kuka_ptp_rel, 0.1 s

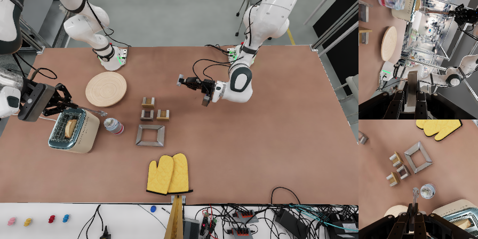R joints 37 12 -39 -86 23 87 -60, 571 -414 411, -14 26 -95, 83 -49 -26, 8. L joints -39 14 10 -129 -100 96 39, 371 33 297, -27 -96 -1, 24 -8 97, 17. Camera 828 28 931, -35 -1 -94, 0 100 -1

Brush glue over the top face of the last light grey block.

R: PTP_REL {A1 -0.05, A2 0.93, A3 0.03, A4 -0.44, A5 -0.50, A6 0.81, A7 0.05}
R: GRIP(0.0)
L: PTP_REL {A1 -0.41, A2 -2.67, A3 0.12, A4 -1.95, A5 2.42, A6 4.17, A7 -1.86}
L: GRIP(0.1)
